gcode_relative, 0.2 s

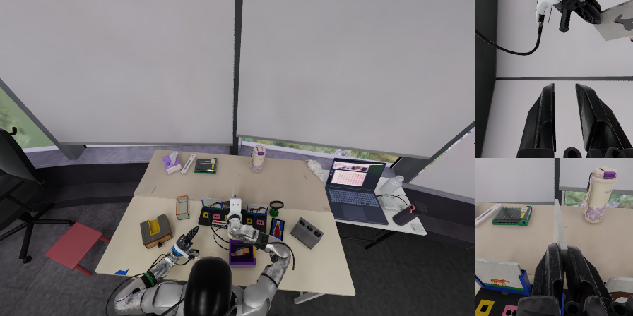R 400 -31 224, 96 13 -24, 13 -99 -3, 5. L 253 117 204, 65 -57 50, 58 -5 -82, 19. Camera -56 -62 1019, 67 3 -74, 8 -100 3

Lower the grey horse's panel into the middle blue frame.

T1 G91 G1 X0.9 Y0.0 Z-0.6 A-0.1 B-0.2 C-0.1 S0.0
T2 G91 G1 X0.0 Y0.0 Z0.0 A0.0 B0.0 C0.0 S18.6
